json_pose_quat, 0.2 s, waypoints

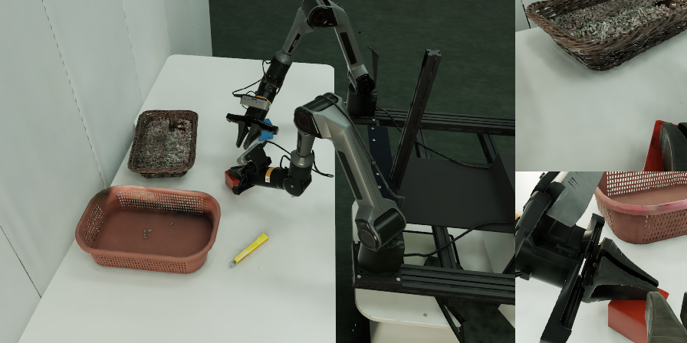R 348 -47 119, 30 87 -40, 94 -33 -1, 16. L 367 14 61, 82 -45 -35, -49 -87 -1, 3. Camera 215 966 968, 6 -73 -69, -100 -9 1
{"right": {"position": [0.348, -0.047, 0.119], "rotation": [0.322, -0.683, -0.480, -0.445], "gripper": 0.016}, "left": {"position": [0.367, 0.014, 0.061], "rotation": [0.138, 0.796, -0.210, 0.551], "gripper": 0.003}}

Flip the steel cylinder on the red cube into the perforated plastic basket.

{"right": {"position": [0.345, -0.050, 0.119], "rotation": [0.302, -0.700, -0.475, -0.440], "gripper": 0.015}, "left": {"position": [0.370, 0.018, 0.073], "rotation": [0.132, 0.784, -0.231, 0.560], "gripper": 0.000}}
